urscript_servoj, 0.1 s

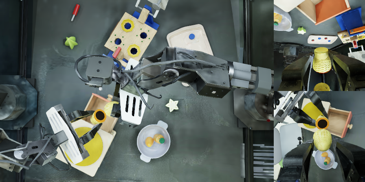R joints -10 9 -18 28 68 2, -14 48 305, -35 54 -77, 88 -10 -47, 33. L joints -27 -16 29 38 60 107, -48 110 223, 32 -55 -77, 86 51 0, 27. Camera -7 -7 856, 6 0 -100, 0 -100 0
servoj([-0.1737, 0.1620, -0.3135, 0.4881, 1.1854, 0.0308]) # right
rq_move(123) # right
servoj([-0.4778, -0.2866, 0.4995, 0.6686, 1.0474, 1.8699]) # left
rq_move(147) # left

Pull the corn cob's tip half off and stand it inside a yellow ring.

servoj([-0.1755, 0.1525, -0.3066, 0.4841, 1.1785, 0.0351]) # right
rq_move(255) # right
servoj([-0.4811, -0.2918, 0.5010, 0.6679, 1.0477, 1.8718]) # left
rq_move(255) # left
